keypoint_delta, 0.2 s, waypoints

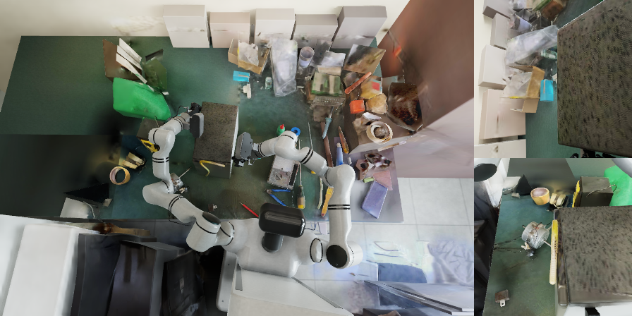R -23 1167 344, -57 82 7, 14 1 99, 0. L -179 1166 581, 34 65 68, -9 74 -67, 0. Camera 1403, -1 96 28, 100 1 0

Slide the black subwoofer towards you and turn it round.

R496499498498498500499498500 L514500500509498497510498496
